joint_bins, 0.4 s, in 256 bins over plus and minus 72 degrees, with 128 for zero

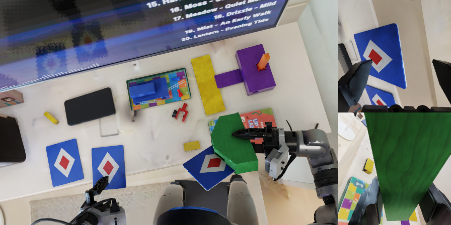R joints -27 -51 24 16 31 -64 66, 225 -81 111, 1 99 -15, 62 11 77, 35. L joints 85 57 35 -37 29 -13 -1, 88 261 10, 59 -15 -79, -79 5 -61, 82. Camera 156 -6 850, 18 12 -98, 3 -99 -12

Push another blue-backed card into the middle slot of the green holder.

128 128 128 128 128 128 128 0 113 109 106 137 152 130 158 94
